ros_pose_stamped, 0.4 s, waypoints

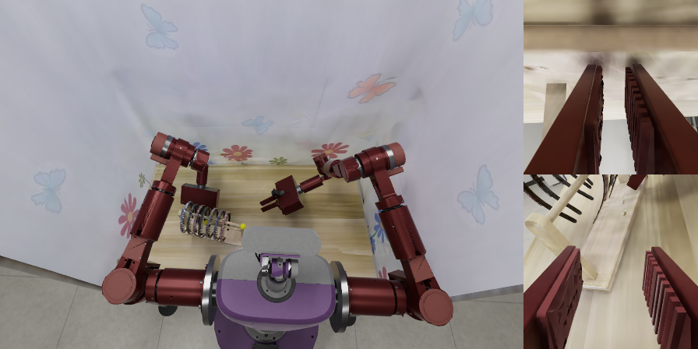R 368 39 137, -31 86 -42, 91 14 -38, 28. L 327 334 30, -72 10 -69, -15 -99 1, 9. Camera -93 37 1231, 49 1 -87, 5 -100 1
right_pose: {position: {x: 0.3679, y: 0.0387, z: 0.1366}, orientation: {x: -0.621, y: -0.568, z: -0.209, w: 0.497}}
right_gripper: {position: 0.0284}
left_pose: {position: {x: 0.3272, y: 0.3336, z: 0.0297}, orientation: {x: -0.917, y: 0.069, z: 0.393, w: 0.026}}
left_gripper: {position: 0.0094}

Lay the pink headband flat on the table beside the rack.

right_pose: {position: {x: 0.3335, y: 0.1514, z: 0.1144}, orientation: {x: -0.604, y: -0.475, z: -0.243, w: 0.592}}
right_gripper: {position: 0.0264}
left_pose: {position: {x: 0.3280, y: 0.3336, z: 0.0271}, orientation: {x: -0.918, y: 0.071, z: 0.389, w: 0.027}}
left_gripper: {position: 0.0083}
